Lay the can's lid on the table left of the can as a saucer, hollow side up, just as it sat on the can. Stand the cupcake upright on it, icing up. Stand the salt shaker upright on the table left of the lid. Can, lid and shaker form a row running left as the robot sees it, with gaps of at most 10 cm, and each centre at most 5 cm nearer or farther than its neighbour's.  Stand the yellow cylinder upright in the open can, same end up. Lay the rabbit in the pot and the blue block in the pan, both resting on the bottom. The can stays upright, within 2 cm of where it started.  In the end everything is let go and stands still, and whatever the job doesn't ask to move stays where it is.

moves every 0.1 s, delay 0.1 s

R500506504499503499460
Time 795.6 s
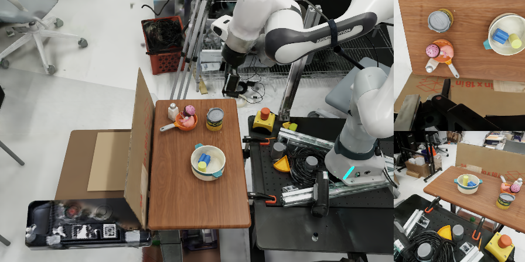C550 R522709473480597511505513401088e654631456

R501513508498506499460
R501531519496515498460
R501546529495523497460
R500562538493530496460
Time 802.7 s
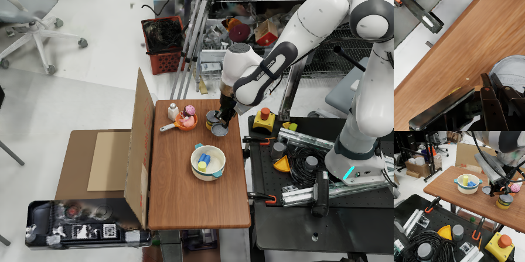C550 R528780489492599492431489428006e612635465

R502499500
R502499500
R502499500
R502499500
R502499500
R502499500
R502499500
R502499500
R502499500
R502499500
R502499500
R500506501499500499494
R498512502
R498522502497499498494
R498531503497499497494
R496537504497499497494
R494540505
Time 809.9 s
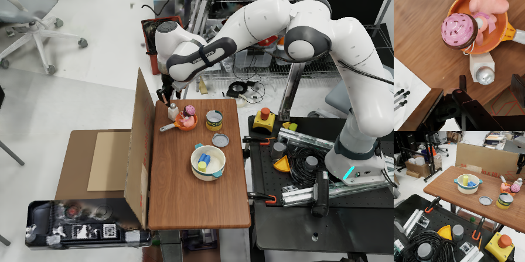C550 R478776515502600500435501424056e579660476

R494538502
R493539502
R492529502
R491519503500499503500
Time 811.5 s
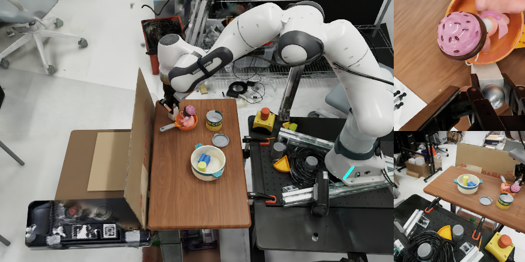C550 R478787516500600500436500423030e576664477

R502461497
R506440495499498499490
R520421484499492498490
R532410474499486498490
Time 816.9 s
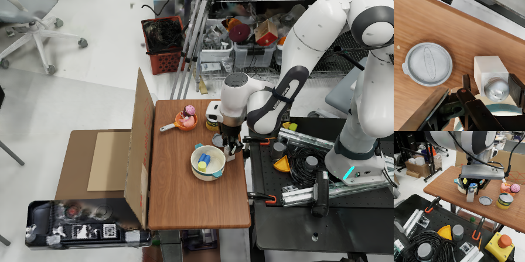C550 R530786466499600500544501410048e611635460

R503456497
R503459494499498499500
R490470481499492499500
R478480469499486498500
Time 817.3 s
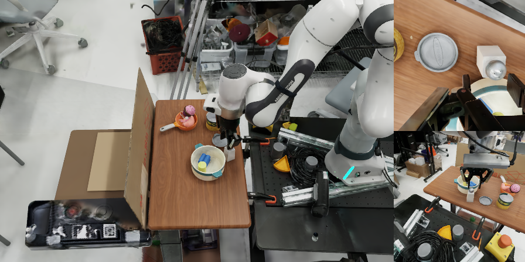C550 R528776466498600502545502411048e615634459

R463490457498480498500
R453497452499476497500
R453504456499477497500
R457508463499479496500
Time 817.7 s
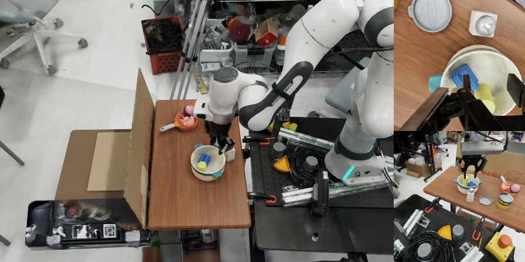C550 R518773455497600501559503419048e612634457

R469511476499484496500
R479510485499488496500
R490506493499492497500
R497502496499494497500
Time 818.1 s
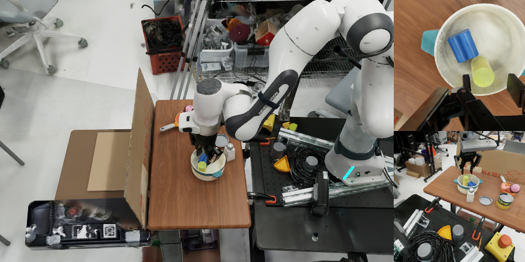C550 R507776447497600500569502428048e602639457

R501498498500495497500
R503496498500496497500
R504496498500496497500
R504496498499496498500
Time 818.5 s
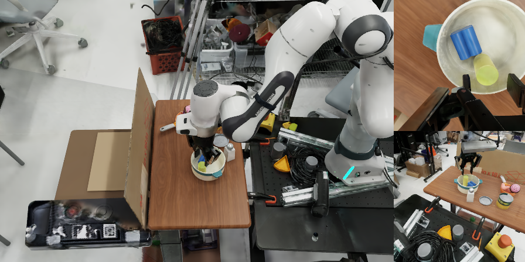C550 R507777446498600501570502429048e600639457

R503496498499497498500
R503497499
R502497500
R502498501
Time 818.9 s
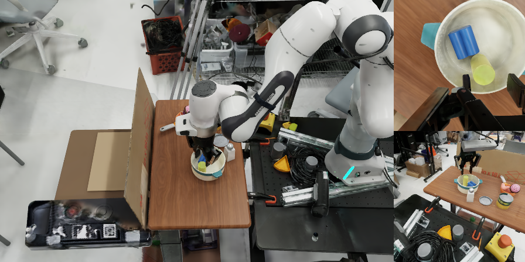C550 R507776446500600501573501431048e600639457

R502498500
R502498500
R502498499
R502499499
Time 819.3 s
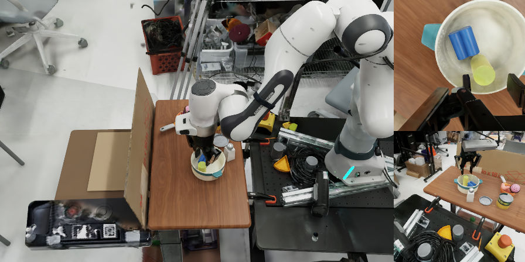C550 R507776446500600500572500431048e601639457

R502499500
R502499500
hold
hold
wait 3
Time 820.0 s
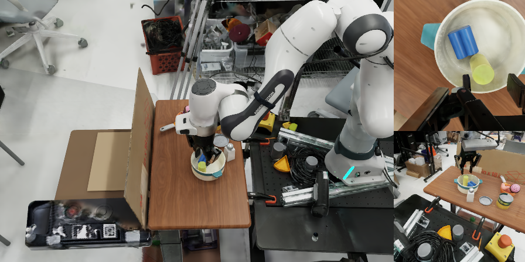C550 R507776446500600500572500431048e601639457

hold
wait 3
R498508502
R497517504
R496525503
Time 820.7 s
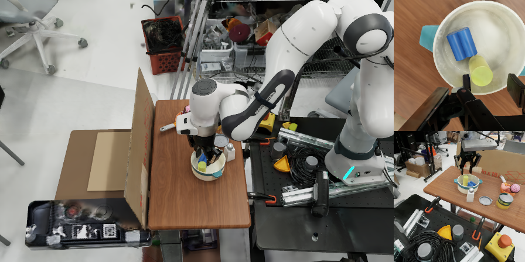C550 R508776446501600500572499431048e601639457

R494532502
R493528501
R493521502
R492513503
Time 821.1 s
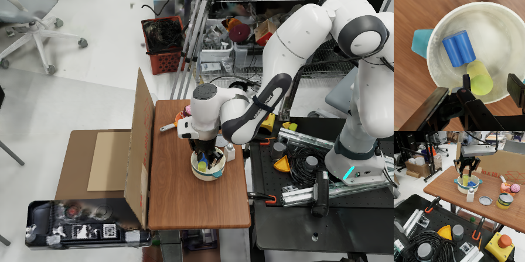C550 R509782446502600499572498431048e598641457

R492508503
R492506503501500502494
R492506503501500502494
R494506503501500501491
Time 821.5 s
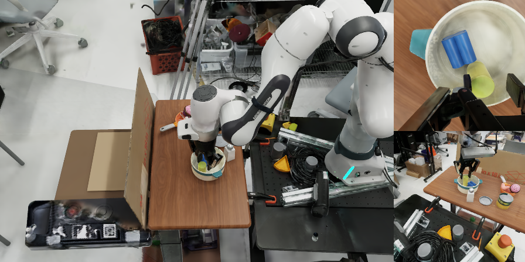C550 R508783446501600499572499431041e597641457

R496506502
R497504501501500500460
R497502499501500500462
R498500499501500500464
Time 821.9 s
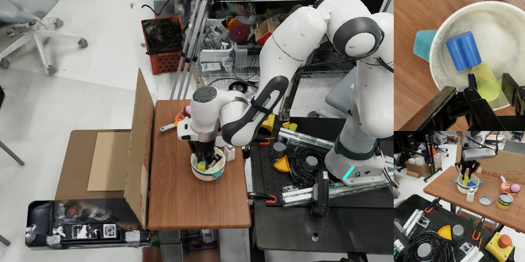C550 R508784447500600500573500431029e596642458

R499499498500501500470
R501491499500501500470
R502483501500501500470
R505466502
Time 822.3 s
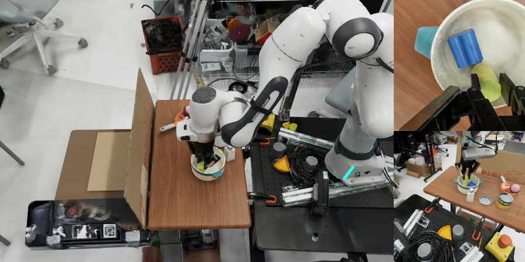C550 R507784447500600500573500431029e597642457

R509451504
R512445504
R514446503
R516457507
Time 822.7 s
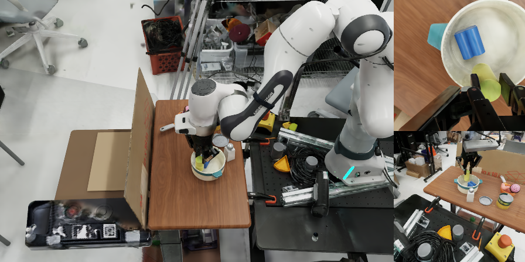C550 R506773448498600501572502430029e602639457

R517469512
R520479532498499498490
R524486551498498498490
R528490571498498498490
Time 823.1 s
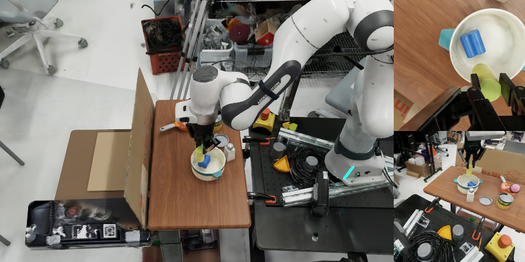C550 R507766454498600502571503430029e608636458

R531491582498498498490
R532492585498498498490
R532492583497498498490
R530495574497497499490
